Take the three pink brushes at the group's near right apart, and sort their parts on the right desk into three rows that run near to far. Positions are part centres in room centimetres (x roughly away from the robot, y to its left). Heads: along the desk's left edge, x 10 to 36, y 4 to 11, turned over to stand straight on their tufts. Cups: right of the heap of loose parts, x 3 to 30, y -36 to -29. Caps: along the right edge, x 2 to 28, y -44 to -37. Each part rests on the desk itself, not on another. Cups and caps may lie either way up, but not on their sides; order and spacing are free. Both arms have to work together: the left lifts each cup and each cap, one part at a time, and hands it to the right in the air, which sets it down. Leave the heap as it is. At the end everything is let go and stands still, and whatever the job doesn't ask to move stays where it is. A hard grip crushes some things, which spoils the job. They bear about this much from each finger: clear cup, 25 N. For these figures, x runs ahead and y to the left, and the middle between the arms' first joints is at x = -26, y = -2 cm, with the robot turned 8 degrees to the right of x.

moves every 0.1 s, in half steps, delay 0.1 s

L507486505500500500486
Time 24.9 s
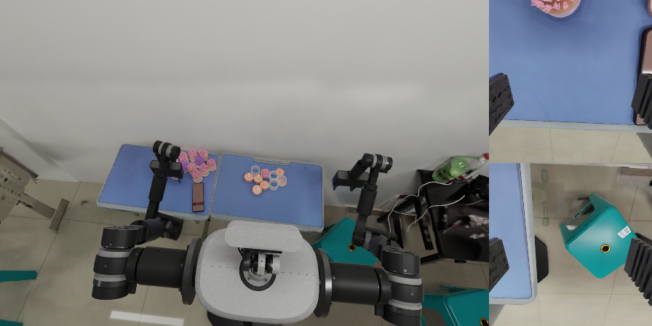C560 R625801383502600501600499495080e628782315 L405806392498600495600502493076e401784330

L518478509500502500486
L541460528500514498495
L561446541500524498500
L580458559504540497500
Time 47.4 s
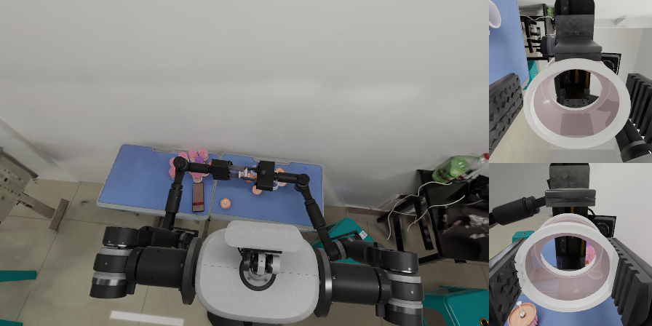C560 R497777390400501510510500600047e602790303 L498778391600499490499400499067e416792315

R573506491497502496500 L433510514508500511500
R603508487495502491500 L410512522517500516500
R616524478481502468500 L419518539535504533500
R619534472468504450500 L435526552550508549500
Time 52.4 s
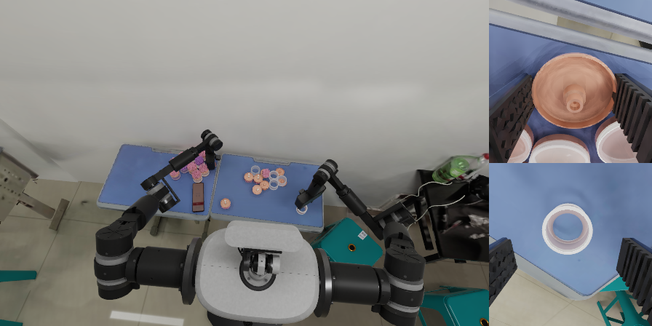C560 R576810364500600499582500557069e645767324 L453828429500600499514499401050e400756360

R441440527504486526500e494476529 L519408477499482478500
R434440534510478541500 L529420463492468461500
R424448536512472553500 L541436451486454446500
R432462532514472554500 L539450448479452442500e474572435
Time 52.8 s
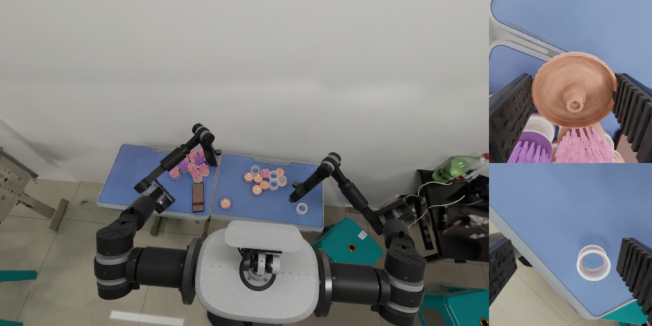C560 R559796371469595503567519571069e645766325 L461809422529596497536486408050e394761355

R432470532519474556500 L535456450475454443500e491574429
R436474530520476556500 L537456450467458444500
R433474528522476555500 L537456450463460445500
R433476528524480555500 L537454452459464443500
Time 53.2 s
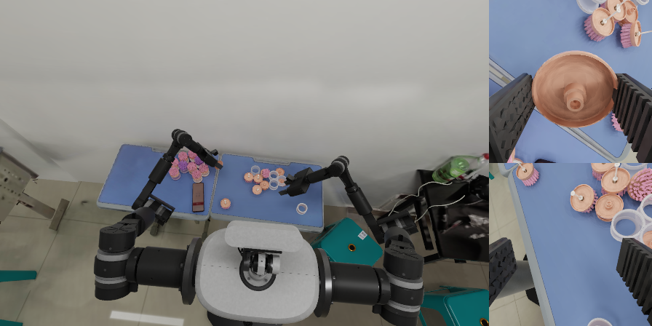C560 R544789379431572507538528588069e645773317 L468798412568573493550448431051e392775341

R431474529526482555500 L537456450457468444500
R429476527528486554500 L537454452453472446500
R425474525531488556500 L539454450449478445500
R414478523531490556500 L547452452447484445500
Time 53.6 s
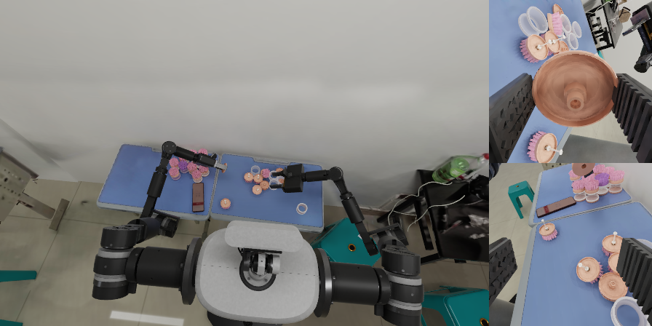C560 R528782385407535510516515598069e634783308 L477787401593535491531411466051e399786327

R406480522530494554500 L555452449445488446500
R397486517522498541500 L575466458458494460500e580528443
R389490515512498528500 L592480468474498474500e577516460
R406490508504498516500 L576486480488500486500
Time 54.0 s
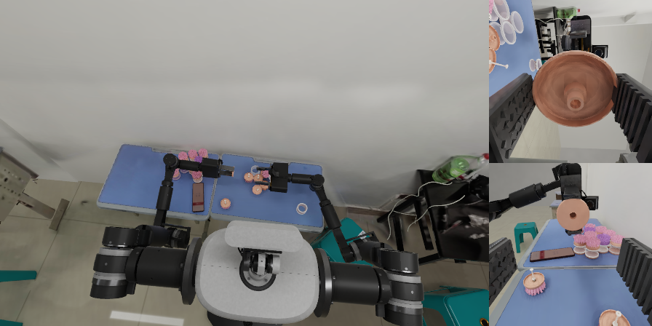C560 R508780390401503510510499599069e613790303 L492779393600502491502400497051e411791316

R428494505 L549498489
R452496503 L523500494
R466496503 L508498497e474502502
R484498502 Le470502502
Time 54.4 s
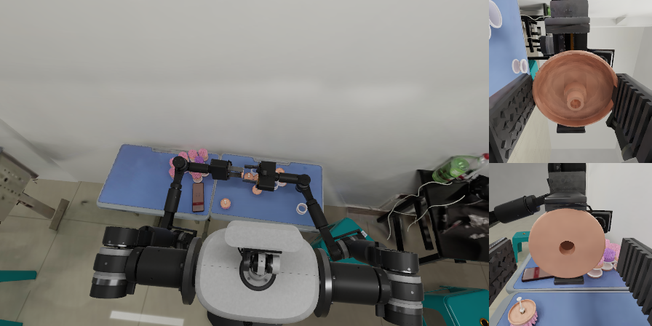C560 R497779391401500511511501599069e603789305 L499777391600499490499400499051e416792315

R494498499e487500496 L496506499
Re489502496
hold
hold
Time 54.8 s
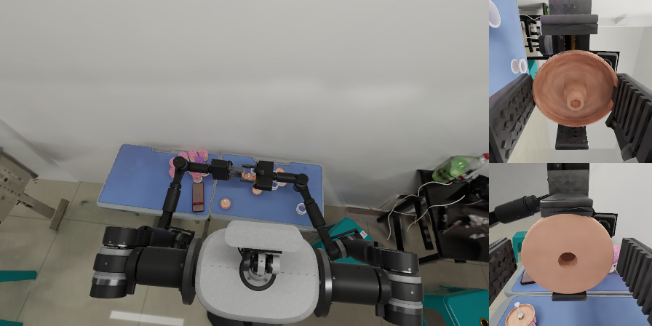C560 R496778391401501510510500599069e601789305 L498778391599500490500400499051e414792315

hold
R500500500500500500495
R500500500500500500495
R500500500500500500490
R500500500500500500490
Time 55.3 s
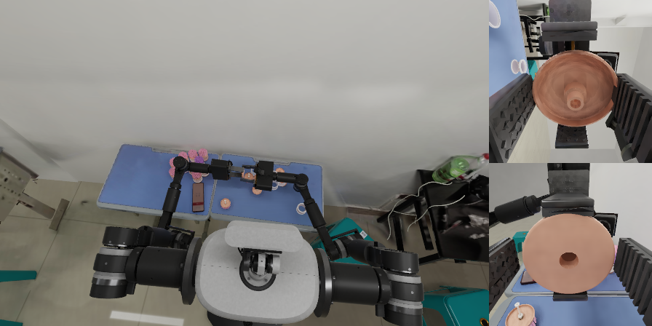C560 R496778391401501510510500599059e600789305 L498778391600500490500400499051e414792315

R500500500500500500490
R500500500500500500490
R500500500500500500490
R500500500500500500490
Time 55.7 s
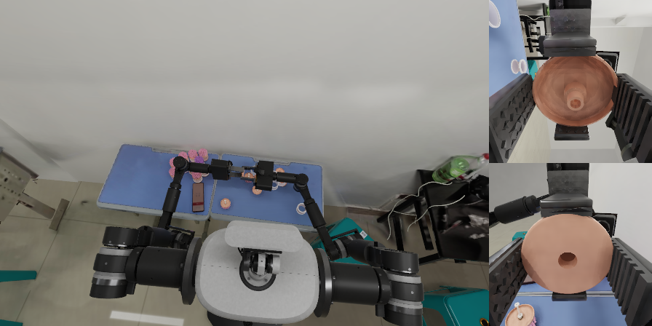C560 R496778391401500510510500599050e600789305 L498778391599500490500400499051e414792315

R500500500500500500490
R500500500500500500495
R500500500500500500495 L500500500500500500516
R500500500500500500495 L500500500500500500516
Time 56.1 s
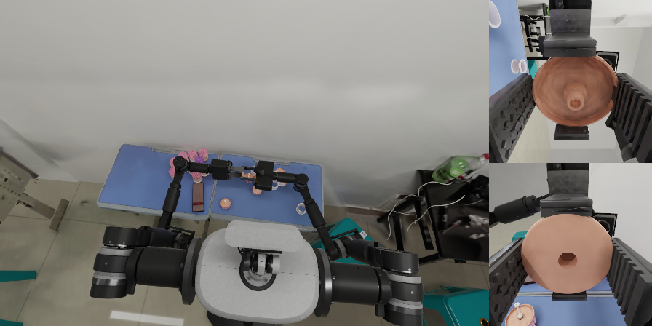C560 R496778391401500510510500599050e601789305 L498778391599500490500400499061e413792315

R518500499500500500505 L484500502500500500505
R536500497 L468500503e462500502
R570504494499500496500 L435506510501498508500e438498507
R598508489497500492500 L405512512503500518500
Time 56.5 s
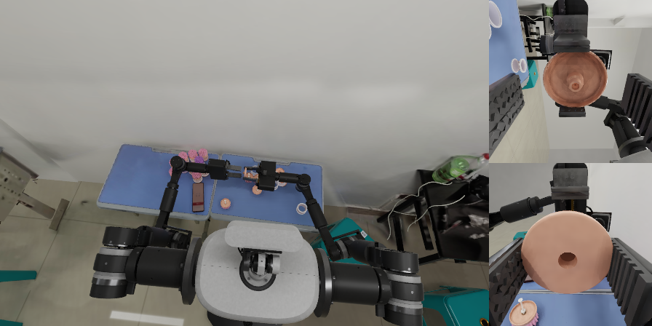C560 R503778390400501509509500600050e607790304 L492779392599502490502400499066e406791317

R615518487487502480500 L402520521506500542500
R623526482479504467500e607496488 L407530528508498564500
R624532477473506454500e617480499 L417526527510500567500
R622534476467510442500 L423526526512502567500
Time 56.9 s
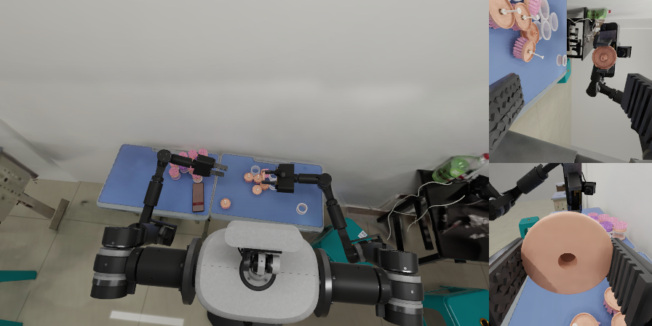C560 R527783385404525509514517598050e627788303 L472785396591541491541409496066e391786325

R622534476468512438500 L427524525512502567500e457448565
R620532476468516438500 L427524527510502567500e471448565
R618530478471520440500 L431520527510504565500
R618526478473522439500 L429520527508504566500
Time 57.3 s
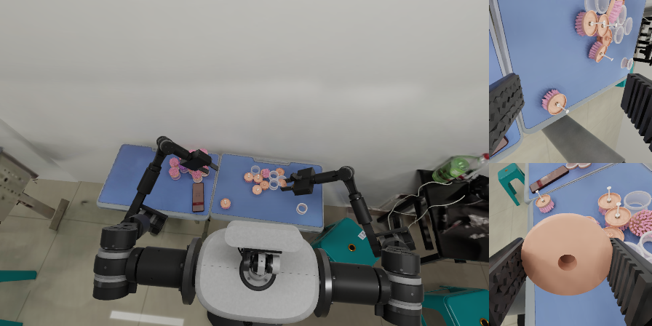C560 R553791379427568507537531587050e648777309 L456792401558581494581442490066e382775338

R618526478477526439500 L429522527508502566500
R616524478479526438500e530450538 L429524527510502567500
R614526477483528438500e519458534 L439544523507504558500
R610526477487532439500 L446562520505504548500
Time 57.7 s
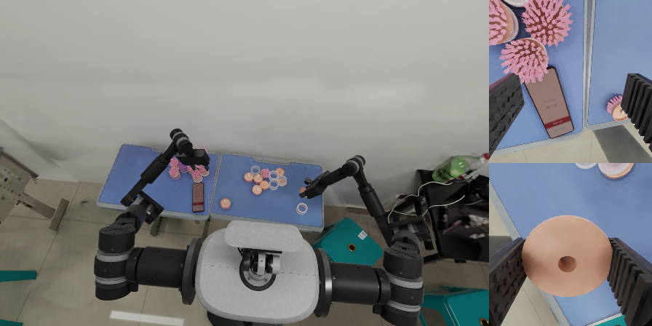C560 R578798373468595503568521570050e657767316 L441799407514599500598486487066e381766348

R594550478491526451500 L469554511502502528500
R578576482494520460500 L492542501499500508500e511514490
R544600485494512477500 L498522498e509514491
R513614492496504488500 L501508496
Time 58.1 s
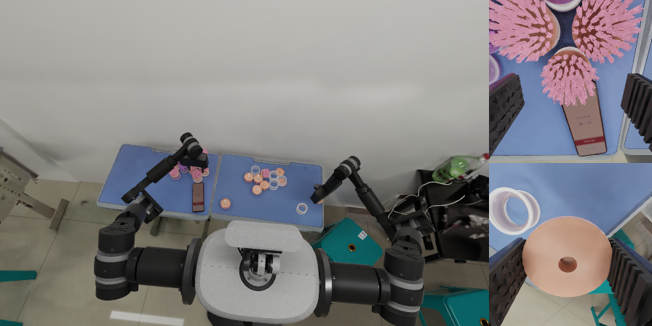C560 R595812370498600501582501557050e658765316 L436808408500600500599500487066e381765349

R505596491497502494500
R499572492
R499546496
R499528496
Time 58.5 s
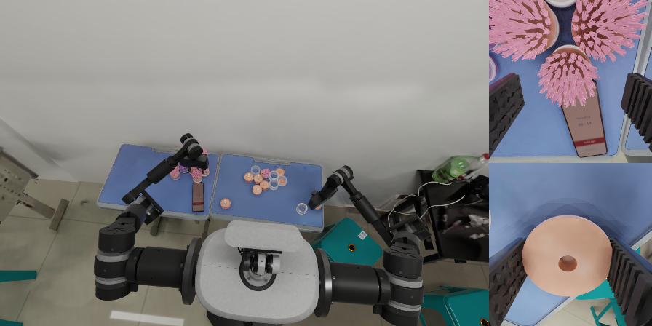C560 R596829369501600500583499557050e658770311 L436808408500600500599500487066e382765349

R500514498
R500500500
R500500500
R497502494
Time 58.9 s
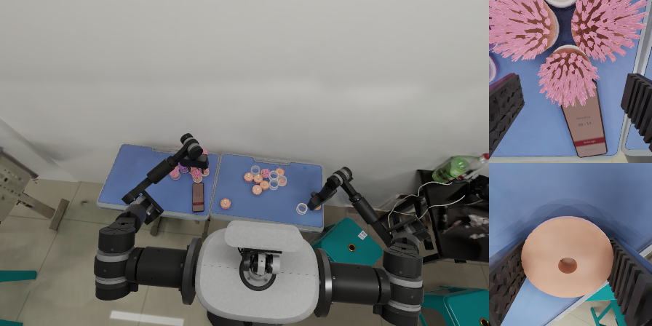C560 R596829370500600500582499557050e657770311 L436808408500600500599500487066e382765349

R498494498
hold
hold
hold
R500500500500500500514 L495512497500504500500
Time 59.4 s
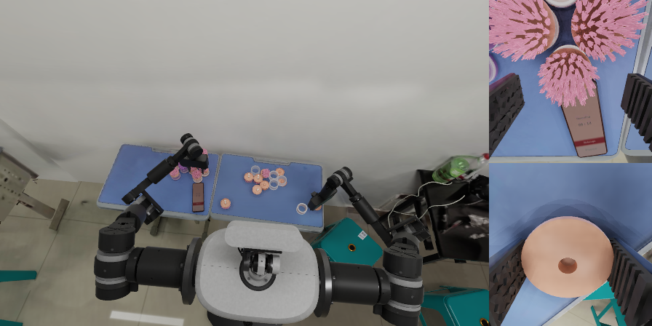C560 R597829369501600500582499557050e657770311 L436808408500600500599500487066e381766348

R500500500500500500514 L491524493500508500500
R500484500500500500505 L491540493
R500468500 L493550497
R500440502 L497540496
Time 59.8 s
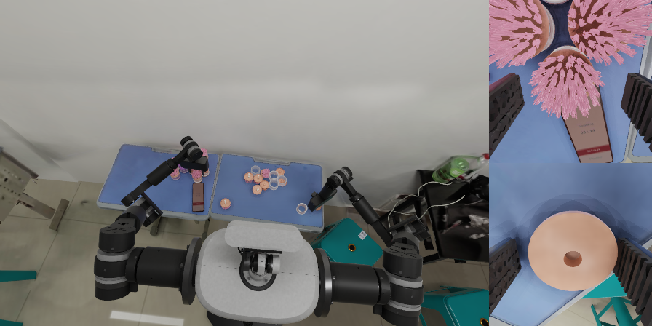C560 R596827368501600499582500557063e657769312 L436815408501600501599499483066e380767347

R500418502 L497526496
R499432506 L498514498
R499454506e511474523 L500504498
R501478504e510480513
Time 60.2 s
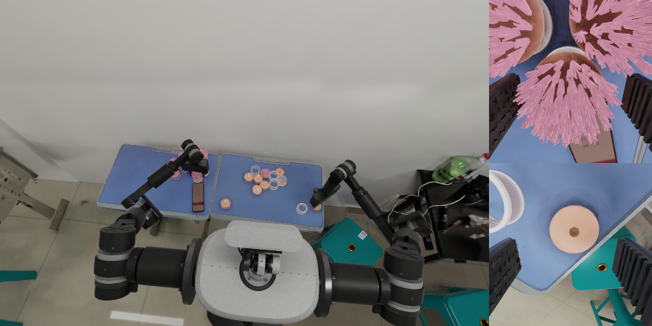C560 R595813369500600499583501556063e658766316 L435819408501600500599499483066e380769345

R505494503
hold
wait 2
L498500500500500500494
L498502500500500500494
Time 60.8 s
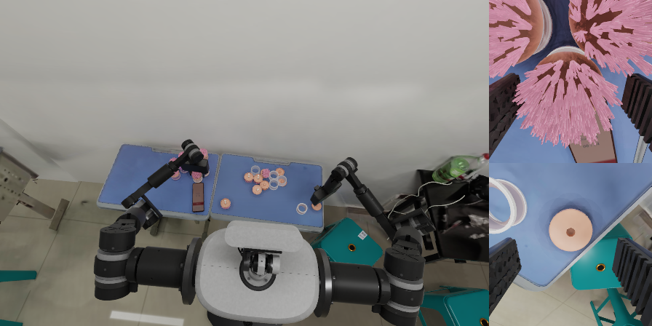C560 R596811370500600500582500557063e659764318 L435819408501600500599499483063e380769345

L500502500500500500489
L500500500500500500489
L500500500500500500489
L500500500500500500489
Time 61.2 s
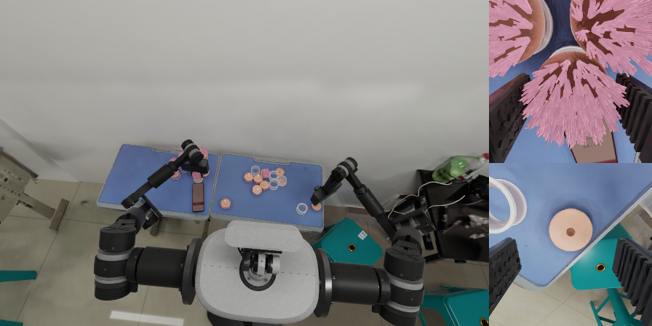C560 R596811370500600500582500557063e659764318 L435819408501600500599499483050e380769345

L500500500500500500489
L500500500500500500494
L500500500500500500494
L500500500500500500494
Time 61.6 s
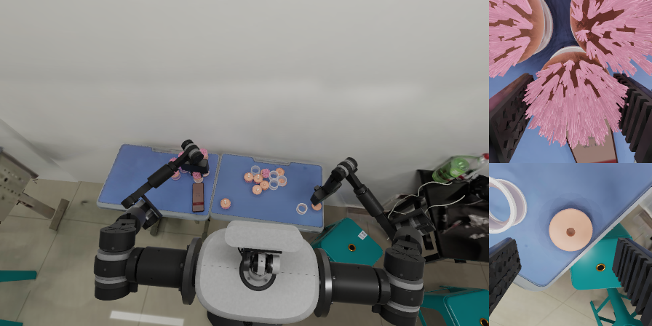C560 R596811370500600500582500557063e659764318 L435819408501600500599499483049e380769345

L487500496500500500504
L473500494
L479502495500476502500
L492504499500452502500
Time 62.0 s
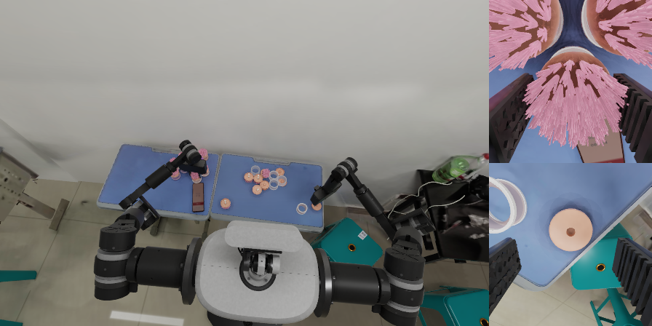C560 R596811370500600500582500557063e659764318 L431819407500600501600500492049e379770343

L502506498500432500500
L504504497500416498500
L506504497500414498500
L506506497500414498500e567540472
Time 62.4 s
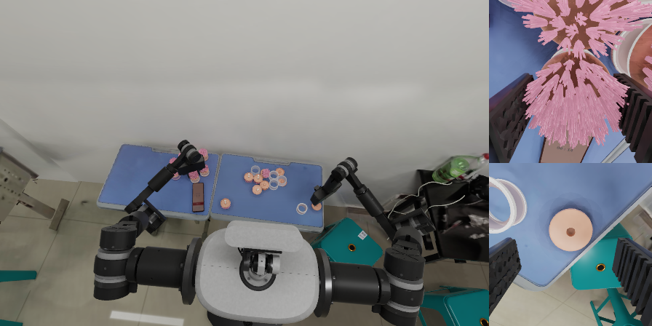C560 R596811370500600500582500557063e659764318 L430819408499600501586500551049e387775339

L508506497500414498500e574538471
L511506494499412496500
L509498495500442498500
L509490495498470498500
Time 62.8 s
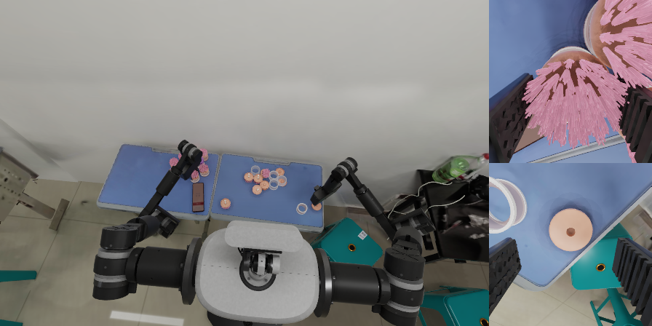C560 R596811370500600500582500557063e659764318 L430819407499600501540499591049e398781335

L506494497498486498500
hold
hold
hold
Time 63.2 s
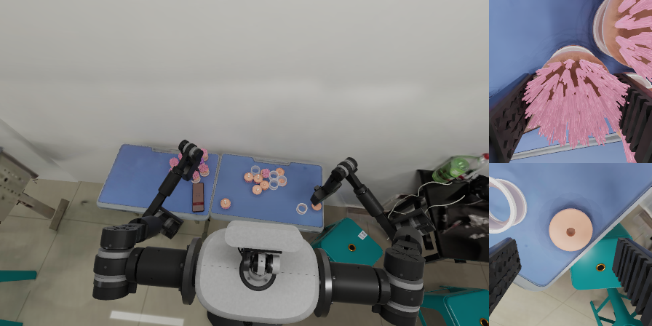C560 R596811370500600500582500557063e659764318 L431819407500600500537500593049e400781335

R488488504500500500506 L500482500
R477476506500500502506 L500464500
R449454514504494514500 L518434497500506490500
R430438521504488524500 L536410495501514478500
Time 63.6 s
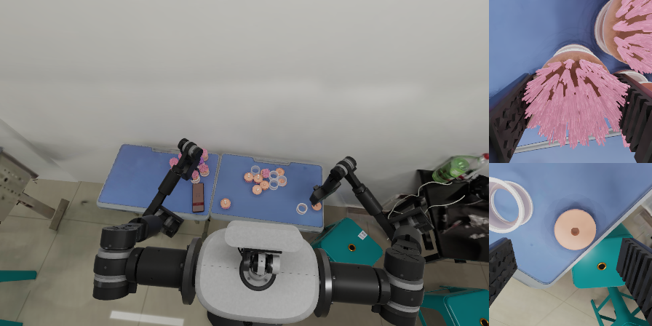C560 R589805370494600500580505559069e657764320 L433809405505600498541499591049e402780337

R417440525508480541500 L555420492504528457500
R407446528513474557500 L571440487503538441500
R416458523515476558500e515520467 L564454484507538438500e523512480
R420466520517478558500e512528458 L558458485513536437500e524516474
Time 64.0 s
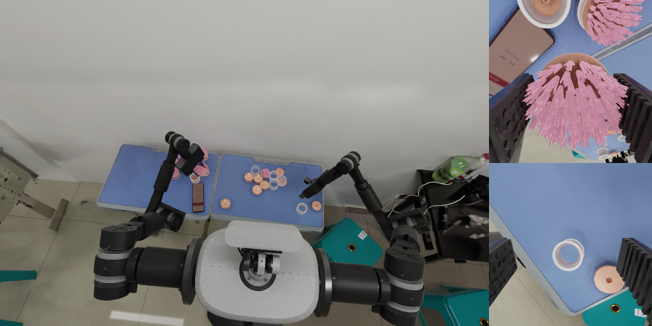C560 R570794376458590505562525574069e655766318 L446797403540591496559477578049e404780336

R426472519519478558500 L560460485515532437500
R422472520521480560500 L556462485519530437500
R422474518523482559500 L556462485523526436500
R420472516525484559500 L554464484525524438500
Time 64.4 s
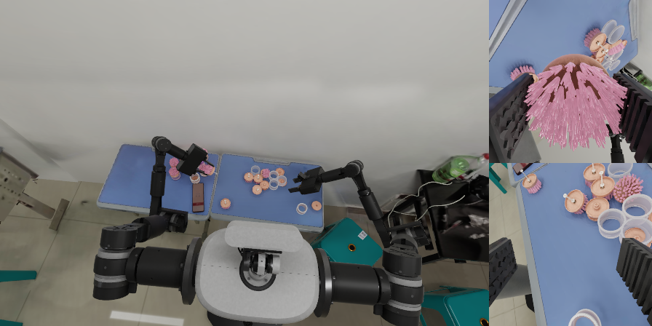C560 R553786381421561509534531589069e652775309 L459787400578562493555437555049e408784330

R418472516525488559500 L556464483527520437500
R416470517527490561500 L556464483529516435500
R416470517529494560500 L556462483531510435500
R414468519529496560500 L558464483531506437500
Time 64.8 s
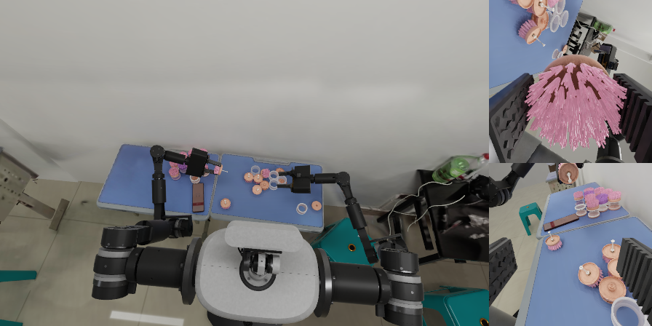C560 R536779385402518510514518597069e633787301 L472778396598519491521407529049e415788322

R406464518529498560500 L566462482533502436500e540516460
R398458519527502559500e331518495 L574458483533498434500e541512462
R391458516519502544500e345500505 L582466482521498452500
R385456517511502531500 L591468484512496470500
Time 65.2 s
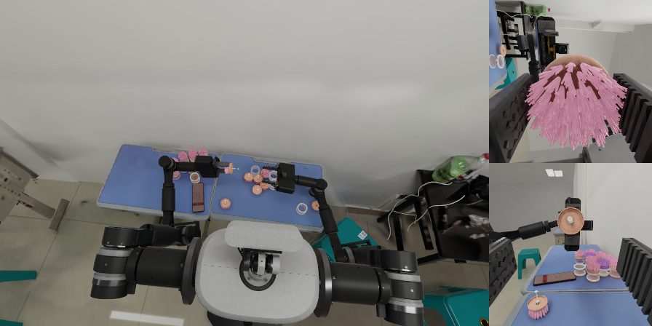C560 R515772389403478510510501600069e606792298 L487770393597478491478403505049e424790315

R407462512504502516500 L571474487508498485500e520504485
R426468507 L547484491e483508492
R450480502 L519500495
R466486501 L504502497
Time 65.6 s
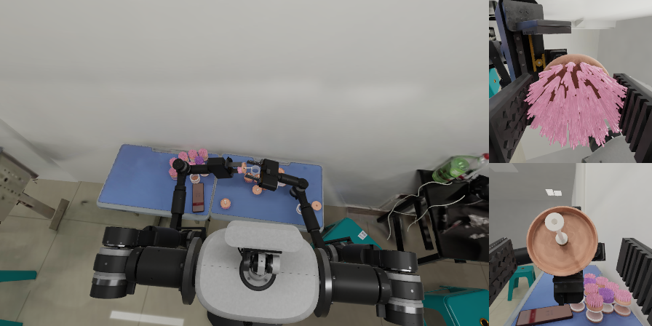C560 R500766391405470511511500599069e590790300 L499765391595471490471404502049e428791313

R484492502 Le472506500
R496496501 Le472506500
L497506496
hold
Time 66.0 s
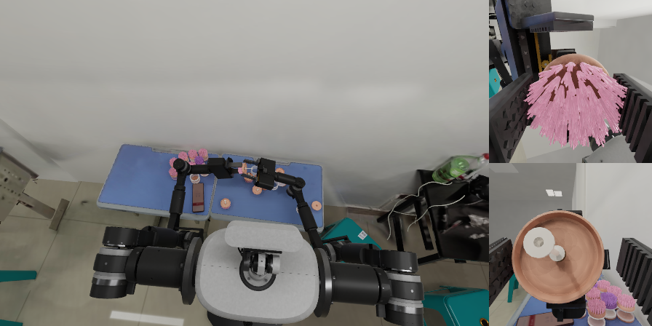C560 R498765391405470511511500599069e589790301 L498766391595471490471404502049e425791313

hold
hold
hold
hold
